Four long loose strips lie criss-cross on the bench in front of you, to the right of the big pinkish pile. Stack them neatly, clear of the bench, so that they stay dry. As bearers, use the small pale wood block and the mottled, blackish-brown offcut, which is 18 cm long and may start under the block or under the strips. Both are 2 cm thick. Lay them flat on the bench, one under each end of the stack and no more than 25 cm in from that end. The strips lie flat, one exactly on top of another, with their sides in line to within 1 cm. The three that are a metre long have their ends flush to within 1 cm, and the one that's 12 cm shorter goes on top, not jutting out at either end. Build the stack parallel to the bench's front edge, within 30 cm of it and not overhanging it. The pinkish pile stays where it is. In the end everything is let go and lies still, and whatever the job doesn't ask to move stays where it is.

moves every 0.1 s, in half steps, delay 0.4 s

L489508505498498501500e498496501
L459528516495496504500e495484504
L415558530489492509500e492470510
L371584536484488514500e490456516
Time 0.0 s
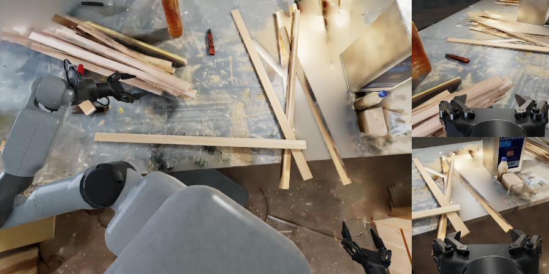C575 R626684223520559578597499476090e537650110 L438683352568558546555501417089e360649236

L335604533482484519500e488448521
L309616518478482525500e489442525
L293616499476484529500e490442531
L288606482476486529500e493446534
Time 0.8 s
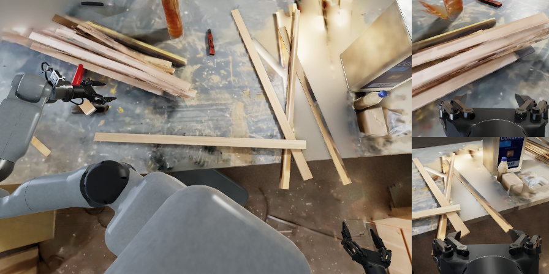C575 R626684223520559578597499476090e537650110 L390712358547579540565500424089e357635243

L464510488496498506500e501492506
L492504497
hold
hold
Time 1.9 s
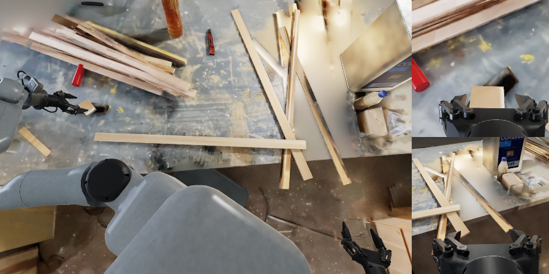C575 R626684223520559578597499476090e537650110 L355726350529591530570501429089e356627249

L498514501500502500500
L498514501
L499512503
L498510501e500516500
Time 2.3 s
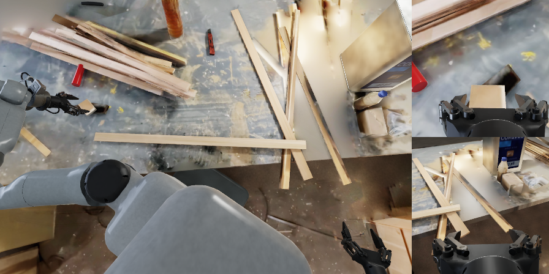C575 R626684223520559578597499476090e537650110 L355729350530591530569501428089e356631249

L500510500e500516500
L500510500
L497510499
L498510501
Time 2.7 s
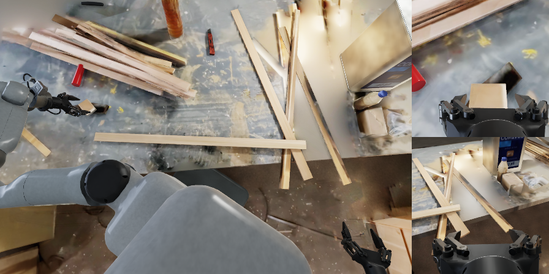C575 R626684223520559578597499476090e537650110 L354732350530591530569501427089e356632250

L501510502
L500510500
L501508502
L501508502
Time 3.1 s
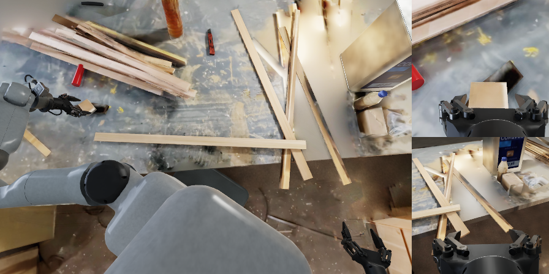C575 R626684223520559578597499476090e537650110 L354734350530591530569501427089e356634250

L501510502
L500508500
hold
hold
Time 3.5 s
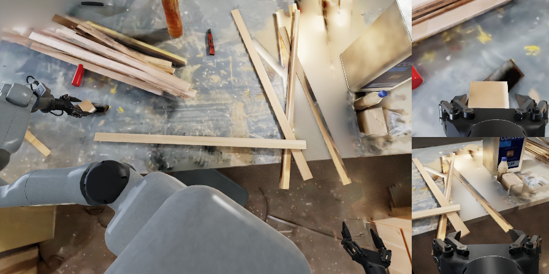C575 R626684223520559578597499476090e537650110 L354735350530591530569501427089e356635250

hold
hold
hold
hold
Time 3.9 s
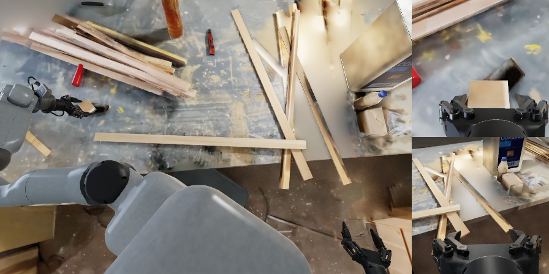C575 R626684223520559578597499476090e537650110 L354737350530591530569501427089e356635251

L500500500500502500460
L500500500500502500460
L500500500500500500460
L501500497500500500460
L501500497500500500460
L501500497499500498460
L501482497
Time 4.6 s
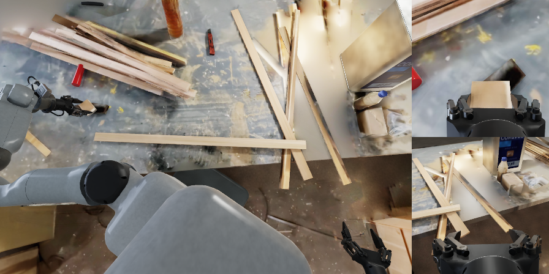C575 R626684223520559578597499476090e537650110 L354737350530591530568501427072e356635251

L499466498
L506444499
L514432496
L525432493
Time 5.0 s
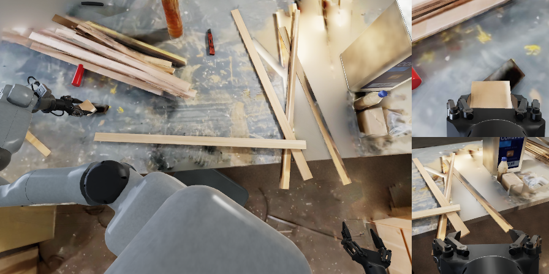C575 R626684223520559578597499476090e537650110 L354736350531590530568501427072e356635251

L531438490
L533454490e504502470
L527466492e503510477
L519482498
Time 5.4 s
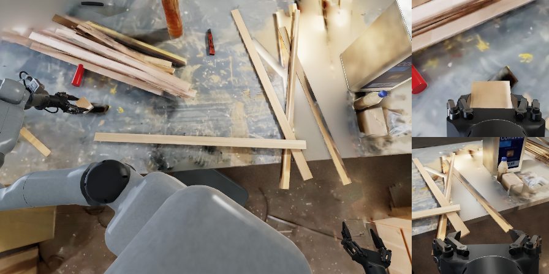C575 R626684223520559578597499476090e537650110 L356725349531590530569500427072e356632247

L507492501
hold
hold
hold
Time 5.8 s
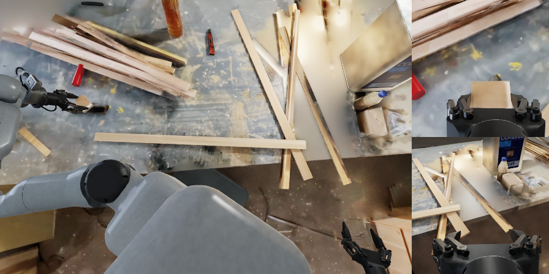C575 R626684223520559578597499476090e537650110 L361717348531590529568500427072e357631243

L525500506500506500490e499500507
L593508522497524499490e496506535
L685514535497550497490e493512573
L766512525498574495490e496516607
L807506491498588495490e504516625
L822496445498598495490e516514642
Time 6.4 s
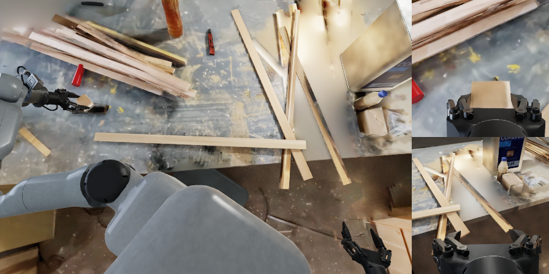C575 R626684223520559578597499476090e537650110 L365717349532591528566500425072e357631245

L804488396501602497490e528510645
L762482356504600498490e540504638
L704480335502592499490e548498625
L644482343503578501490e548494606
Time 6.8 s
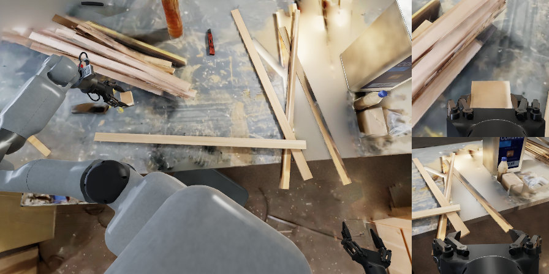C575 R626684223520559578597499476090e537650110 L417719351543590506519498402072e357634266

L590486369505560502490e542494578
L545492416503538501490e527496545
L516496462500516500490e510498517
L503500492
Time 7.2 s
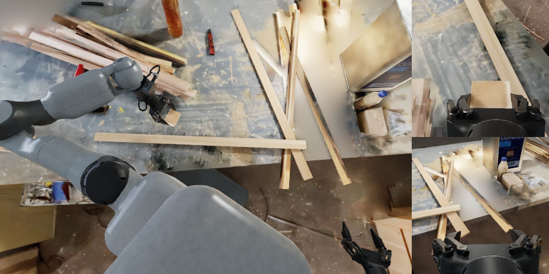C575 R626684223520559578597499476090e537650110 L466715325539590480454500411072e364635293

hold
hold
hold
L504502498e502500505
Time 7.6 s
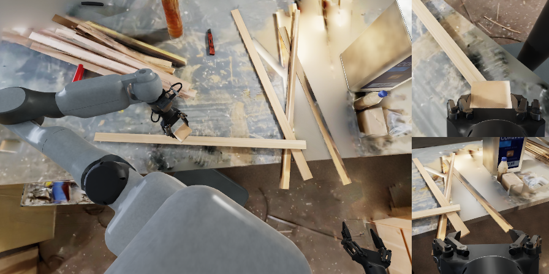C575 R626684223520559578597499476090e537650110 L475714311533590473435501424072e370634302

L515504500499506498490e514498522
L532506499497514499490e531494545
L548510500497518499490e549490566
L564514500497522497490e566488578
L573518496497526497490e582484586
L582520492497530499490e602480590
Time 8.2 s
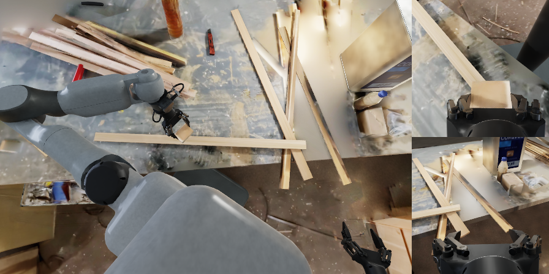C575 R626684223520559578597499476090e537650110 L478714310532590471432501426072e372633306

L586524486497532499490e619474589
L591526483499532498490e632472579
L589528479501532502490e642470567
L591528472501532502490e653468556
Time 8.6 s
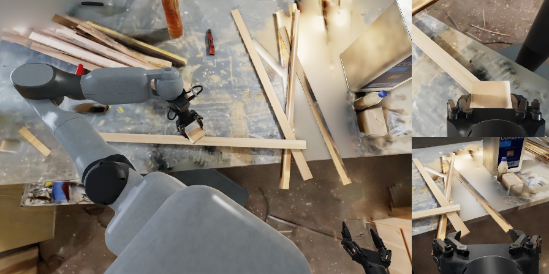C575 R626684223520559578597499476090e537650110 L492717309528589464420501440072e387631322

L587530469503530501490e651466539
L578532469503528503490e649468523
L574530469503526503490e640470509
L568526471505524502490e628474497
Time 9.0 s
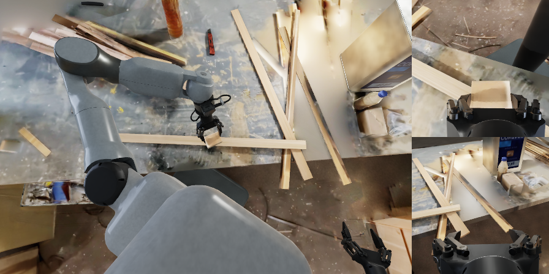C575 R626684223520559578597499476090e537650110 L511722303519588457408501461072e414625337

L557524475507520501490e610476490
L547520477504516500490e588480487
L532514483503512501490e564486486
L521508493503506501490e538492492
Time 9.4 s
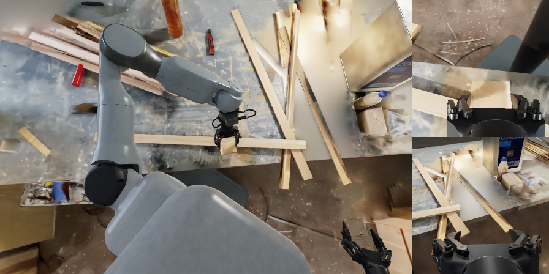C575 R626684223520559578597499476090e537650110 L527728296509589456402501481072e444618342

L509504500e514496496
L503502503
hold
hold
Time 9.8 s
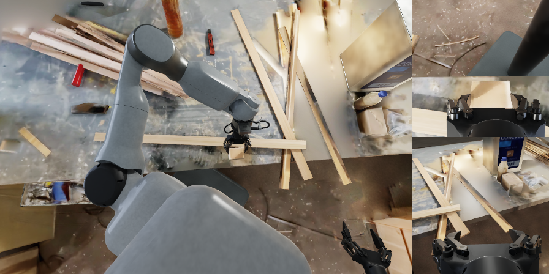C575 R626684223520559578597499476090e537650110 L535731291504590457400500492072e460615340

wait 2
L500508500
L500514500
L497518499
L497518499
L500512500
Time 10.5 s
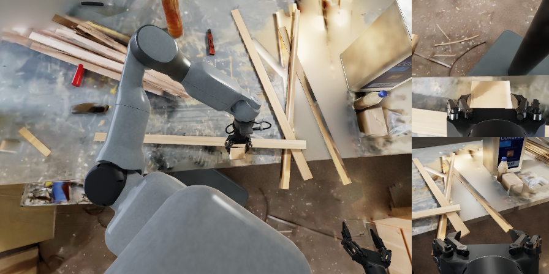C575 R626684223520559578597499476090e537650110 L536732291504591458400500492072e462615339

L500510500
L500510500
L497512499
L497512499500498500490
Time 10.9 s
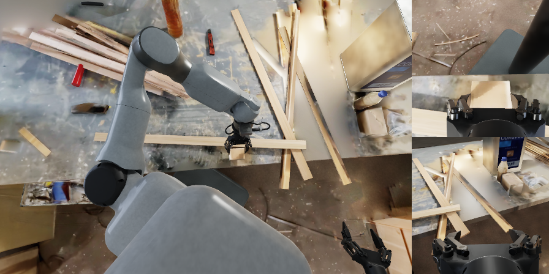C575 R626684223520559578597499476090e537650110 L536734291504591458400501492072e463616339

L499512498
L497512499
L498514501
L498512501
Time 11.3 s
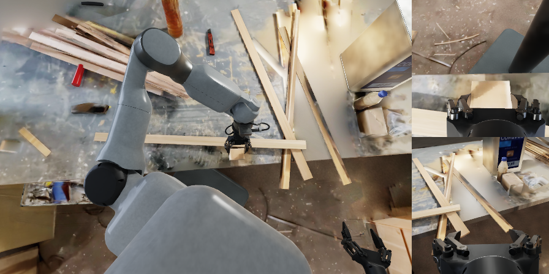C575 R626684223520559578597499476090e537650110 L536736291504591458400501492072e464617339

L498510501
L498508501
L499510498
L499512498e497518503
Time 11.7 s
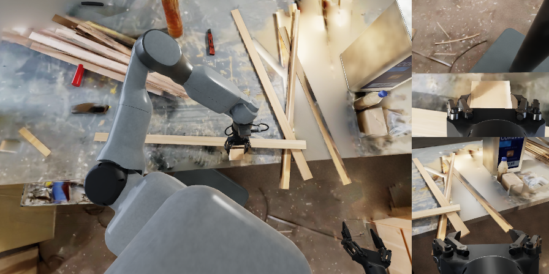C575 R626684223520559578597499476090e537650110 L536738291504591458400501491072e464618339

L497512499e495518504
L500506500
hold
hold
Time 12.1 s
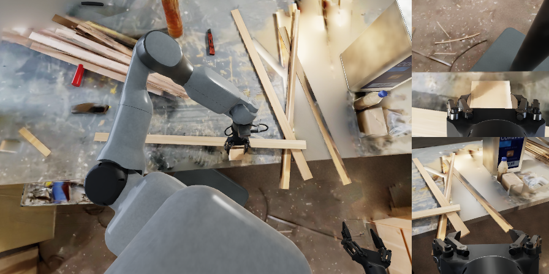C575 R626684223520559578597499476090e537650110 L536740291504591458400501492072e464620339

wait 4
L500500500500500500518
L500500500500500500518
L500500500500500500515
L500502500500500500505
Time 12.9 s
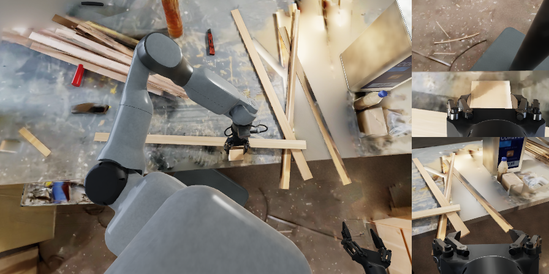C575 R626684223520559578597499476090e537650110 L536741291504591458400501491072e464622340

hold
hold
hold
L500480500
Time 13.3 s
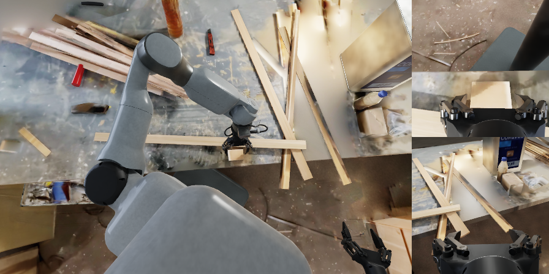C575 R626684223520559578597499476090e537650110 L536741291504591458400501491088e464621340

L500462500
L502440499
L499430498
L499438498
L499452498
L498476496
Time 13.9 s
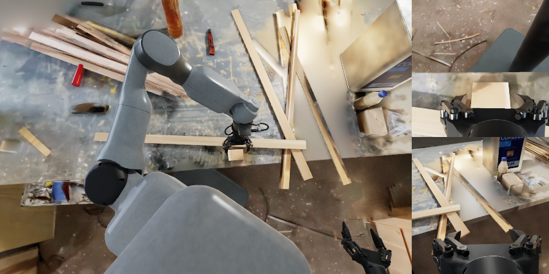C575 R626684223520559578597499476090e537650110 L536736291504591458400500491088e462619340

L499492498
L498500496
L498500496
L497500497
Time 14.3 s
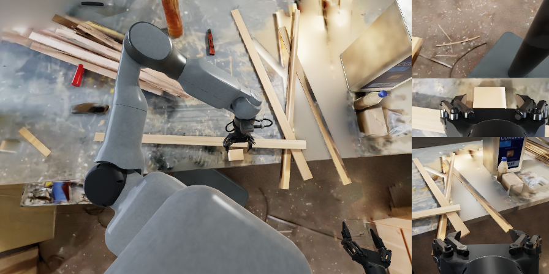C575 R626684223520559578597499476090e537650110 L536726291504591458400501491088e459613339

L497500497
hold
hold
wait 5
L498498501e495502502
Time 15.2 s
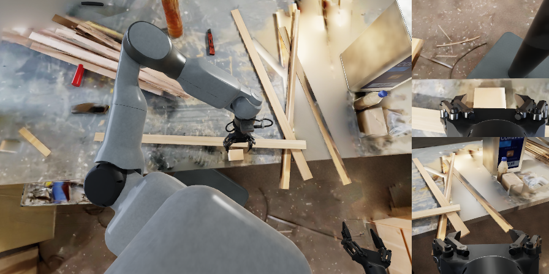C575 R626684223520559578597499476090e537650110 L536725291504591458400501491088e458613339

L491496504497496499500e478510505
L483492510495494498500e457520511
L472490515492490497500e433530513
L463486519492488497500e414538513
L450486525492486497500e396546507
L441486531491482495500e381550499
L430486538493478494500e366550486
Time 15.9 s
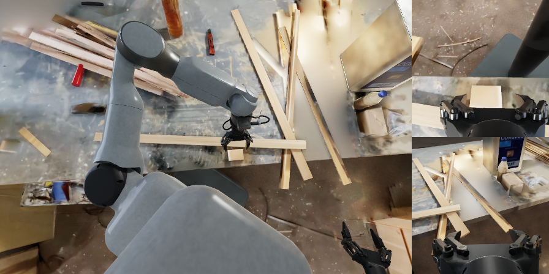C575 R626684223520559578597499476090e537650110 L533724293506590456401501488088e452615341

L417488544495478498500e360550471
L406488545497476499500e358546457
L397492549500472500500e355540440
L383492548503472503500e358530424
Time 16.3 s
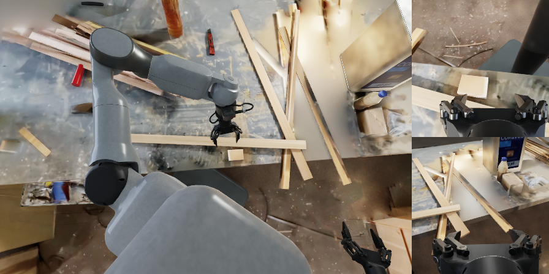C575 R626684223520559578597499476090e537650110 L522721300514587453403503476088e430624341

L376494545505472506500e368520411
L369494539508470507500e378512399
L365494532509470511500e390502392
L366492523509472516500e408492392
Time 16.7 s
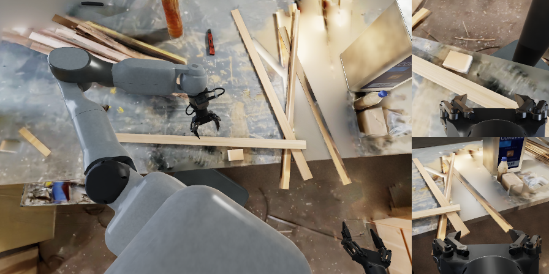C575 R626684223520559578597499476090e537650110 L501720311523587456409502458088e400632331

L371490516509476516500e425484396
L381488510509478516500e438480401
L396486503509480516500e452480412
L415488501508484514500e465480428
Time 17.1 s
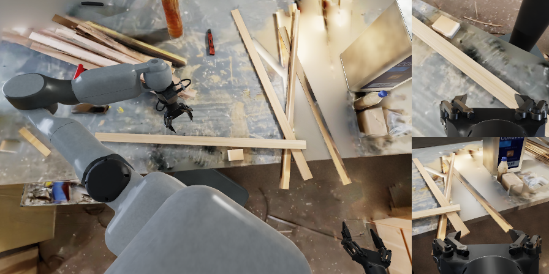C575 R626684223520559578597499476090e537650110 L473719319524591467421499439088e376634310

L438490499505490511500e479484448
L464494499502494505500e489490470
L487498499e494496487
hold
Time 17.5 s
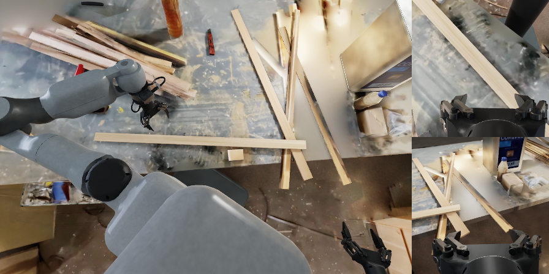C575 R626684223520559578597499476090e537650110 L449716321518595476432495427088e364631292

hold
hold
hold
L492502510500498500500e499500498
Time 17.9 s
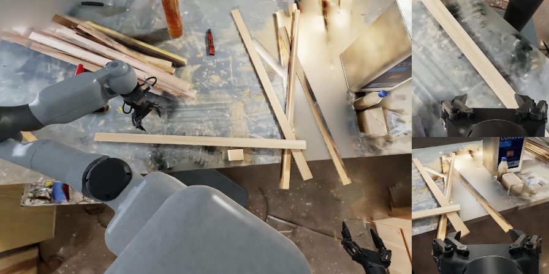C575 R626684223520559578597499476090e537650110 L442715321516596478435494424088e361629285

L471508537503490501500e496500491
L434518573503476503500e494498481
L397526601506464504500e490498474
L356532613507456506500e489500466
L321536609508452507500e489500461
L290536595508448507500e490502458
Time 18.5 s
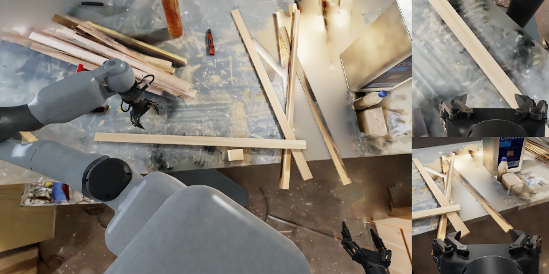C575 R626684223520559578597499476090e537650110 L439717326516597480438494422088e361629284

L270534569507448510500e489502457
L263532539506450513500e491504460
L279528512505456511500e492504464
L307522490504462509500e494504468
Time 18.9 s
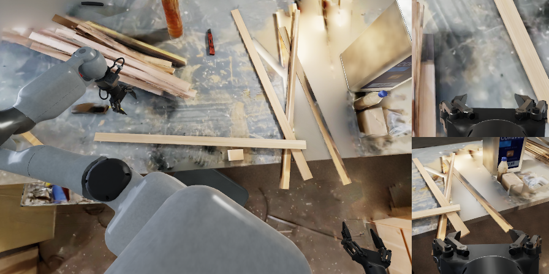C575 R626684223520559578597499476090e537650110 L409723347517598490463497407088e359629277

L349514480501470508500e496504476
L408508485501482506500e498502486
L463502495501492502500e500502496
L491500500
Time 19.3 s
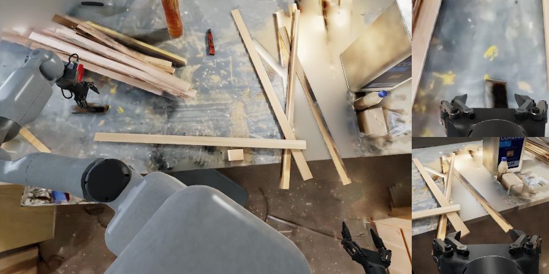C575 R626684223520559578597499476090e537650110 L365729353512599499494500400088e357629269

hold
hold
hold
hold
